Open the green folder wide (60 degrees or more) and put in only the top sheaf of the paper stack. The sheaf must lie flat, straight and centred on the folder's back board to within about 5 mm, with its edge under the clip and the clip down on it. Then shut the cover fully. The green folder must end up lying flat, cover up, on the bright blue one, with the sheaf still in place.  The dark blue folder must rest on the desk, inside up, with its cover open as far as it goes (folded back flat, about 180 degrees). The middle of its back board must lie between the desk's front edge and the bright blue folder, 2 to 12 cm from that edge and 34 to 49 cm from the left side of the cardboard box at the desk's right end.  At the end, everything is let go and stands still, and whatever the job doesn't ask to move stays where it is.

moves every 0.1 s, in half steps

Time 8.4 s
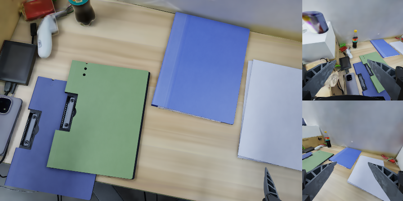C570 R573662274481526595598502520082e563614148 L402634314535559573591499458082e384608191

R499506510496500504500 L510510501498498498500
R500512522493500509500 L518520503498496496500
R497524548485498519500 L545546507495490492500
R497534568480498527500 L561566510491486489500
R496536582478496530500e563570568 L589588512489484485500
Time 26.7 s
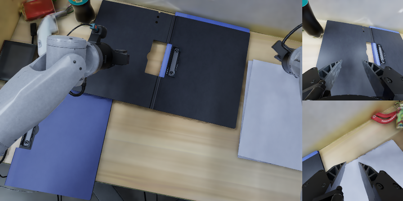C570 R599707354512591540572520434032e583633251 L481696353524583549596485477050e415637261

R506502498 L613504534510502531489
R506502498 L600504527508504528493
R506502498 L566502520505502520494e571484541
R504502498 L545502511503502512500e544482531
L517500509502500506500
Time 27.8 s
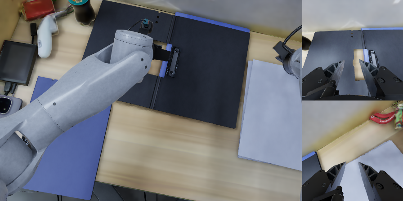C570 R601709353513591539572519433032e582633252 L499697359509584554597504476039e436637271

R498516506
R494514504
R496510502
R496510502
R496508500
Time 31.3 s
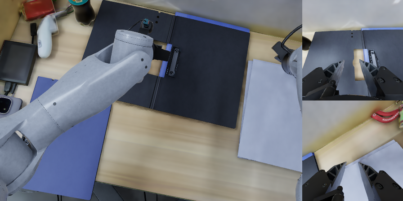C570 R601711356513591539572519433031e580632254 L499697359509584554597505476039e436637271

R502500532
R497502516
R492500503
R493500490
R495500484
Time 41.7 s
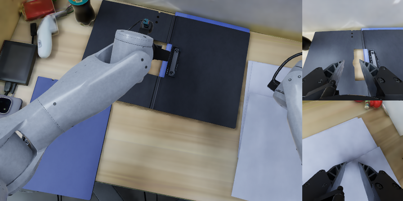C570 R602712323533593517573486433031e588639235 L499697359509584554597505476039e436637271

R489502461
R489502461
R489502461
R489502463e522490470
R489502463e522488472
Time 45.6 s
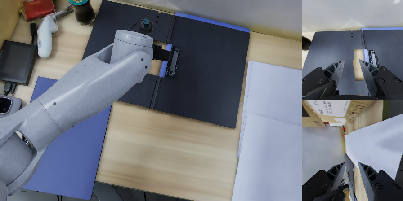C570 R584696249517534592486594468031e555614146 L499697359509584554597505476039e436637271

R512538377511488489500e486500497
R511546395515490489500e489534511
R512560441523498490500
R507574479530500492500
R503560508526500494500
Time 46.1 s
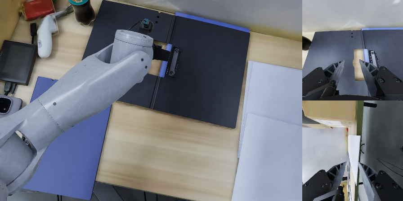C570 R586709229514516598496599484031e555625151 L499697359509584554597505476039e436637271

R503542514516500497500
R503516514508500497500
R503504512
R501496508
R500496506
R501496508
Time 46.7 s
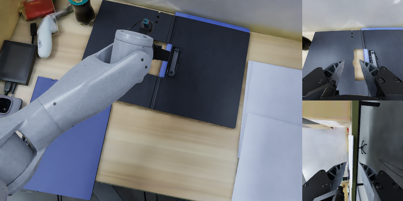C570 R586713230514512598497599489031e555632156 L499697359509584554597505476039e436637271

R500496506
R500498504
hold
hold
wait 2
R501500510
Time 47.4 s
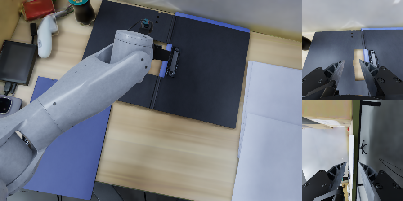C570 R586713231514511598497599489031e555633157 L499697359509584554597505476039e436637271

R503502520
R504502534502502500493
R507504542502502500493
R505502538502502500490
R504500528500500500494
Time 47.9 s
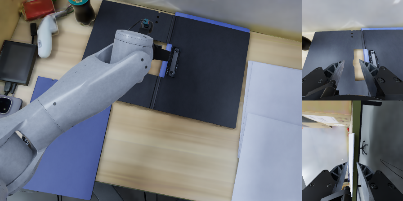C570 R587713238514511598497599490022e555635158 L499697359509584554597505476039e436637271

R503500514500500502479
R502500506500500502481
R502500502500500500493
hold
hold
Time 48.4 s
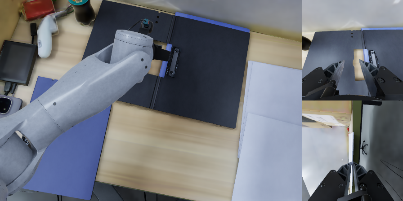C570 R587713240514510598497599490003e555635158 L499697359509584554597505476039e436637271

hold
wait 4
R503492508
R505482518
R511458539
R516436557
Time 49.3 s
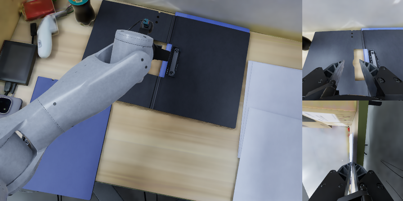C570 R589709246515512598497599488002e556633157 L499697359509584554597505476039e436636271

R515410569510500497499 Le493488511
R513398571518500495499 Le491486511
R509388574528500492499 L494498502
R507382574532500492499
R505380576534500492499
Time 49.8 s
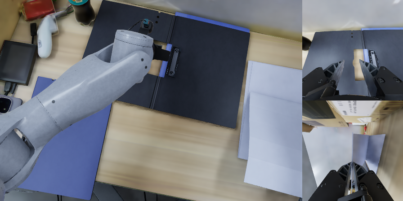C570 R592683264515493599502600507002e556631155 L499697359509584554597505476039e435635272

R505378578535500492499
R498386580534500492499
R492394581532500492499 Le495488510
R462436589520498497499 Le495486510
R434472595510496499499e475550546 L498498502
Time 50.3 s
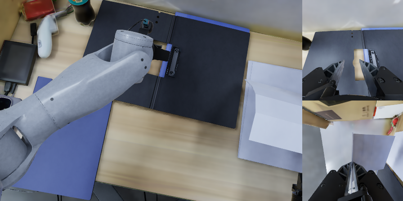C570 R587662284513471595508596528002e556639163 L499697359509584554597505476039e434634273

R419490598504496504499e468552552
R421492598504498504499
R417494600506498504499
R417496600504498506499
R417500600504496506499
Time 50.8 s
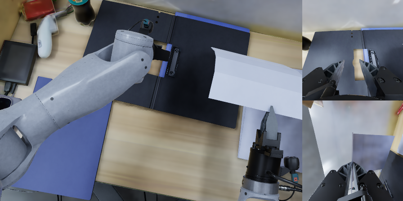C570 R567662308512470595505596529002e549650176 L499697359509584554597505476039e434633274

R419498598504496504499
R439522568488498507499
R457544539473498510499 Le497490508
R474566508461498511499 Le495488508
R483574491455498511499 L496498502
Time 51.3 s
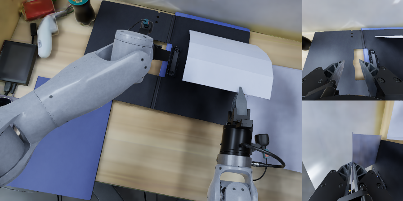C570 R556674320511493599497600507002e544654184 L499697359509584554597505476039e433632275

R491580481451498511499
R491578481453498513499
R491572481463498511499e487496491 L512504497
R491568483472498506499e486498497 L524508494
R491568481476500506499 L553516488
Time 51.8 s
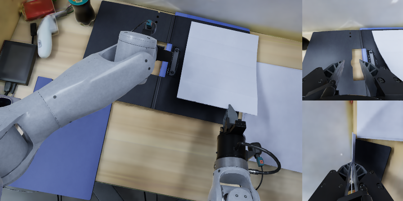C570 R553694316508529595489595472002e543652180 L502698358509584554597505477039e436632275

R491570481476500506499 L573522485
R493552486482498505499 L587528482498500500500
R495536492488498505499 L585528482
R496516496 L553526488
R498506498 L524526494
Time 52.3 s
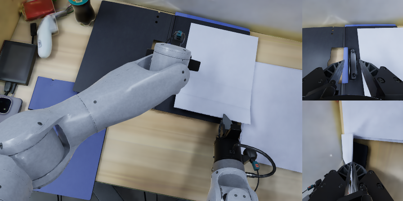C570 R552704313507540591486591461002e542653181 L519704355509584554597504477039e451633275

L500518502e514508493
L502506498e508506493
L504502498
hold
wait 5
L502504500500496500500
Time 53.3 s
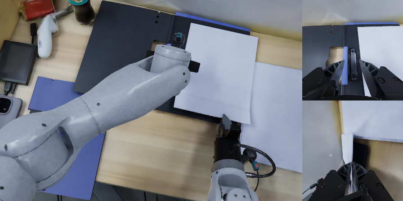C570 R552704313506540591486591461002e542653181 L519706355509584554597505477039e452634274

L502508500
L502510498
L500510498
L500508498
L500506498
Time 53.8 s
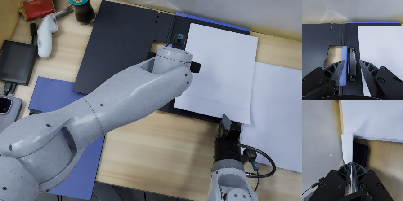C570 R552704313506540591486591461002e542653181 L519708355508584554598504478039e454634274

L498508500
L498508500
L498510500
L500512498
L500510498
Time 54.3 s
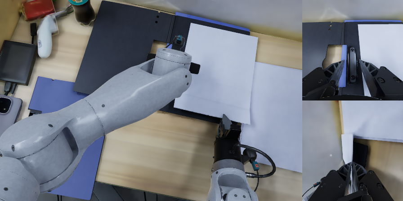C570 R552704313506540591486591461002e542653181 L519709355508584554598504479039e454634273

L500506498
L498504498
L496504498
L498504498
L498504498
L498504498
L498504498
R502500504 L498500498500500500486
R502500506 L498498498500500500486
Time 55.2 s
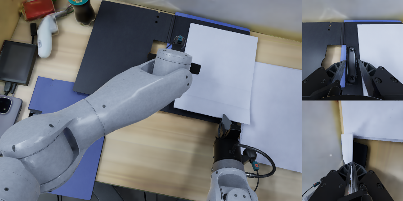C570 R552704313506540591486591461002e542653181 L519709355508584554598504478031e454635273

R505498508 L496498498500500500491
R507498508
R509498509 L498498500498498494500
R509498509 L500498500497498488500
R506498506 L498498502497500482506
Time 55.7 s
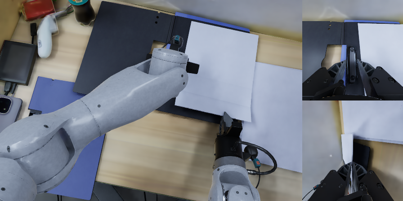C570 R553704315506540591486591461002e543653182 L519709355513584553598499478029e452635273

R504500502 L498498502494500478500
L496498500494498474500
L496498500494498472500
L494500500494500470500
L494500500492500472500
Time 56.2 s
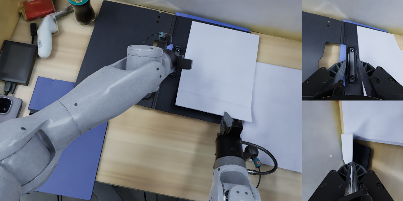C570 R553704315506540591486591461002e543653182 L520708355533581549594474478029e443637272

L492500499492498474500
L492502499494498476500
L492502499497498482500
L492504501497498490500
L494504500
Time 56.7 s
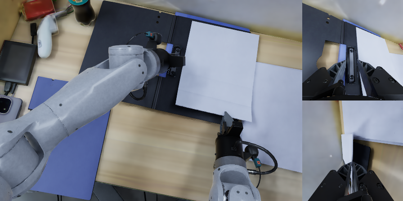C570 R553704315506540591486591461002e543654182 L520708355545576546589459480029e438638270

L494504500
L494504498
L494504498
L494504498
L494504500
L496504500
L496504500
R490498503 L496504500
R482498503 L496504500
R472498506 L496504500
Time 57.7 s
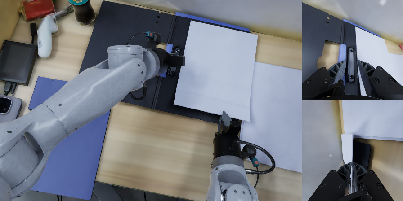C570 R552704315506540591486591461002e542654183 L520708355546576546589459480029e438638270

R468498508 L496504500
R472498508 L496504500
R476498506 L496504500
R482500503 L496504500
R484500503 L496504500
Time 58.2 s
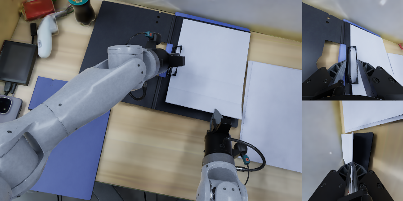C570 R546704317506540591486591461002e540654184 L520708355546576546589459480029e438638270

R488500501 L496504500
R488500503 L496504500
R490500501 L496504498
R492498501 L496504498
R494498500 L496504498
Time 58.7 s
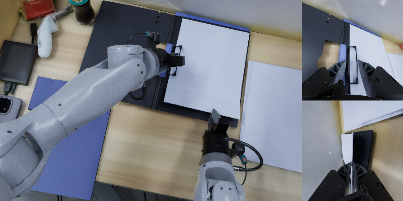C570 R545704317507540591486591461002e539654184 L519708355546576546589459480029e438638270

R494498500 L498504498
R494498500 L498504498
R494498500 L498504498
R496498500 L498504498
R496498502 L498504498
L498504498
L498504498
L498504498
L498504498
R498498502502498500499 L498504498
R496498502502496500499 L500504498
L500504498
L500504496
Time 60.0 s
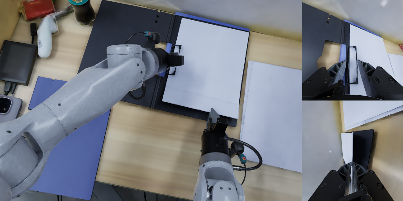C570 R544704317505540592487591461002e539654184 L519708356545576547589459481029e438638270

L500504496
L502504496
L502504496
L502504496
L502504496
L502504496
R500502500496500500499 L502504496
R500504498494500500499 L502504496
R500502498492500501499 L504504496
R502504498492500501499 L506504496
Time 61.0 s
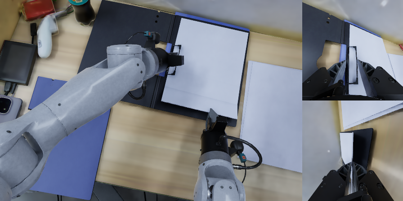C570 R544704317504543590487590458002e540654184 L519708356545576547589459481029e438638270

R504504498 L506504494
R504504498 L508504493
R504504498 L508504493
R504504498 L508504493
R504504498 L506504494
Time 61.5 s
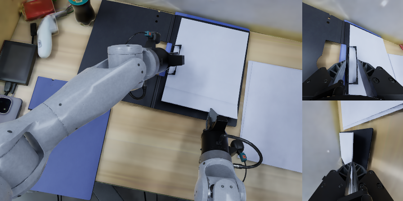C570 R544704317504544590486589457002e540654184 L519708356545576547589459481029e438638270

R502504498 L506504494
R502502498 L506504494
L506504494
L506504494
L506504494
L506504494
R502502500500498500499 L506504494
R502502502 L506504494
R502500502500496500499 L504504494
L504504494
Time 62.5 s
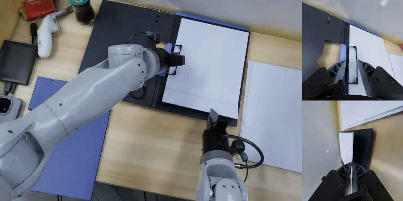C570 R544704317503545590487589456002e540654184 L519708356545576547589459481029e438638270

L504504494
L504504494
L504504494
L504504494
L504504494
L504504494
L504504494
L504504494498502506500
L506504494501502512500
L506506494503502520500
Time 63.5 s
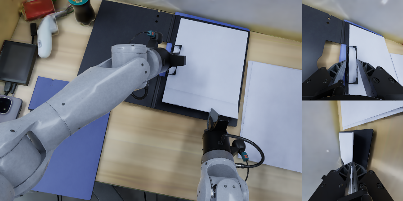C570 R544704317502544590487589456002e541654184 L519708356540578547591464481029e440638271

R498500500 L506506494506502526500
L506506494506502530500
L508506493504502530500
L508504493504502522500
L508502493503504516500
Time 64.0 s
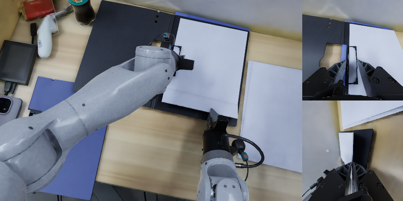C570 R544704317502545589487589456002e541654184 L519709355522583551597487480029e447636272

L508502495501504508500
L508502495
L508502495
L506502496
L506500496
L506500496
L506502496
L506502496
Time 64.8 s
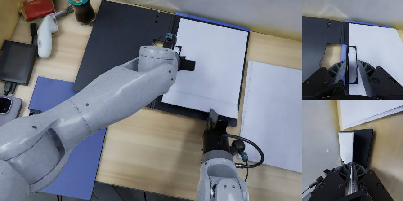C570 R544705317502545589487589456002e541654184 L519709355520583552597489479029e448636273

R500498500500500500514 L504500496500500500514
R500498500500500500510 L502500496500500500505
R500498500500500500507 L502500496
L502496502
L504496502
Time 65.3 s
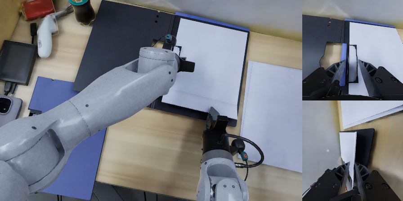C570 R544704317502544590487589456012e541654184 L519710355520584551597490479034e448636273

L504496502
L504496502
R499500490 L504496502
R499496480 L504496502
R498494470 L500482498
R496492464 L496470496
R498484464 L469462492499500492507
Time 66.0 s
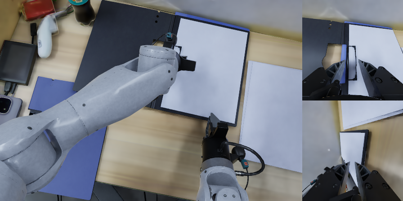C570 R543702312502544590487589456012e541652179 L519705354521583551597488479035e444636272

R501478464 L441462486497500488507
R512442475498500500506 L394470479495500482512
R523412482498500500506 L374476475494500476508
R513394513508488495514 L354482474494498476512e363500431
R494406530511476491511 L358480474494498476508e377490426
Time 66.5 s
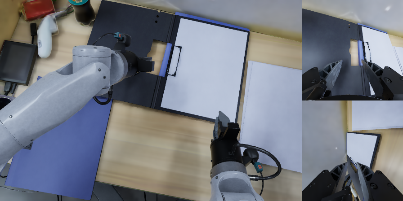C570 R545685309498543590491590457024e544649174 L494698347538580546592469478052e416636262

R476416556515464487519 L358480474494498476512
R463420573519456483513 L356482472494498476509
R462422583519454481520 L356482472494498478512
R462424583519454483513 L356484472492498478508
R462422585519454483519 L376496477495498482510
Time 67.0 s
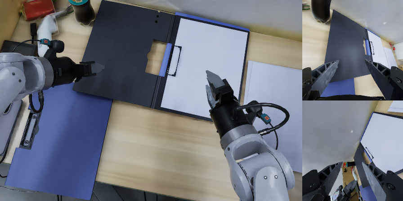C570 R534666326467532589517595472054e560654191 L462693340556571542582447480070e393626247

R464426583519454483513 L390510482495498486506e467476464
R471432574517462485516 L441540488498498494500e497506482
R476442564515468487510 L476564500
R483460543511478491508 L506556496
R492474531508488493500 L504540496
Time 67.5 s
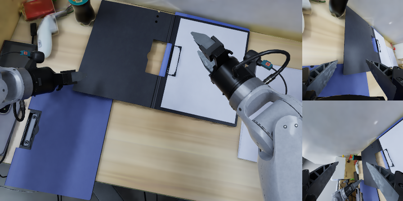C570 R527652340446526580532594491074e570655213 L452703338559570541580443482074e391627244

R497490514502494498500 L500518500
R500498506 L500506500
R502504502
hold
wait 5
L512500497
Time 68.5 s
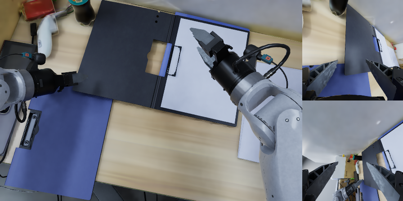C570 R526651342444526579533594492075e571654215 L452705338559570541580443482074e392627244

L524500492
L533492488
L533484488498498498500
L524450492500498494500
L516422495499500490500
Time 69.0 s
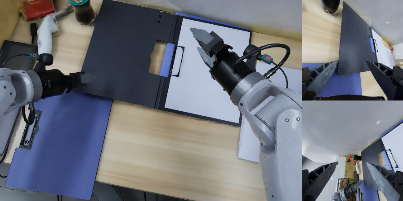C570 R526651342444526579533594492075e571654215 L458698336560569541579441484075e391627242

L518398497499498486500
L528388494499498482500
L543388489501500480500e487486483
L551392488501498482500e493494484
L569402483499498480500
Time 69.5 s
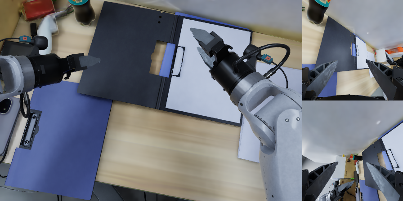C570 R526651342444526579533594492075e571654215 L468671334569559542569429486075e387623239

L579406480498498478500
L591418478498498478500
L599426477500498478500
L608438474500500476500
L614448474498500476500e547560511
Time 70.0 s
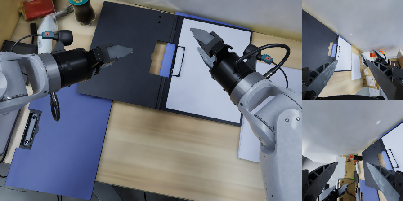C570 R526651342444526579533594492075e571654215 L491653329577545544555417489075e391628241

L620466470496498478500e561570512
L622472469496498476500
L612490470497500482500
L598498473499500486500
L569500481499502490500
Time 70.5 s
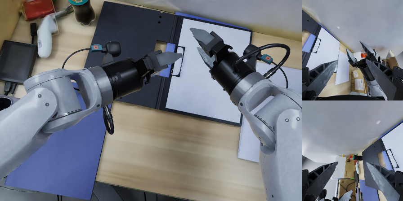C570 R526651342444526579533594492075e571654215 L517649324582534545542410491075e405641243

L545500485497502492500
R512506497500498498500 L504504496e509512489
R524512494498498496500 L480508495e491502481
R555534490495496492500 L438514498
R577550483495494490500 L408520496
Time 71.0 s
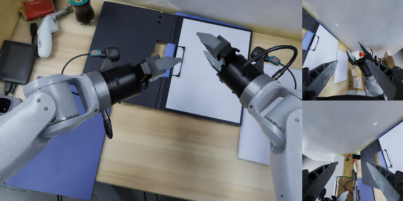C570 R533655340442529576536593492075e575652214 L513650322584531545539408491075e403641240

R595574481493494486500 L379538494497502512500
R595586481491494487500 L371550487494504523500
R587600484491494487500 L368562481491506537492e434430469
R579604484491494487500e554464502 L372570475489510547492e446430480
R561606486491494487500e549464511 L376568475489512549490
